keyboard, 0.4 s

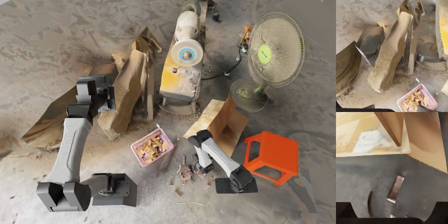R 304 1341 318, 37 76 54, 88 -10 -46, 43. L -270 702 427, -3 68 74, 100 0 4, 73. Camera 1402, 2 87 49, 100 -2 0

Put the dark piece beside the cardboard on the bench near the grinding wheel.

R> d2 f3 w1 x1
